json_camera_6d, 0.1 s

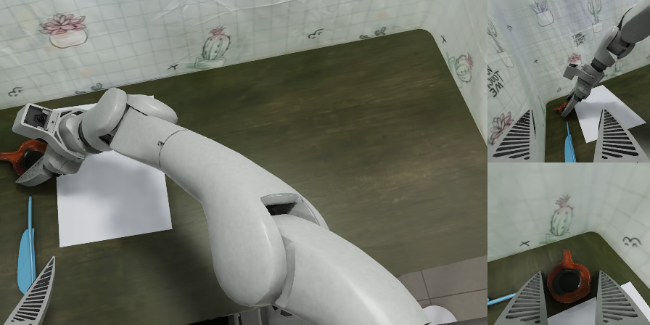R -409 -13 932, -71 15 69, 15 -92 36, 97. L -340 143 680, -13 -73 67, 96 8 28, 119. Camera 886, 0 -37 -93
{"right": {"position": [-0.409, -0.013, 0.932], "rotation": [-0.690, -0.356, -0.630, 0.150, -0.922, 0.357], "gripper": 0.097}, "left": {"position": [-0.340, 0.143, 0.680], "rotation": [0.257, -0.674, -0.692, 0.957, 0.080, 0.277], "gripper": 0.119}}

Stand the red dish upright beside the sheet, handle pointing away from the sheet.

{"right": {"position": [-0.408, -0.010, 0.932], "rotation": [-0.691, -0.360, -0.627, 0.148, -0.920, 0.364], "gripper": 0.098}, "left": {"position": [-0.340, 0.143, 0.680], "rotation": [0.257, -0.674, -0.692, 0.957, 0.080, 0.277], "gripper": 0.119}}
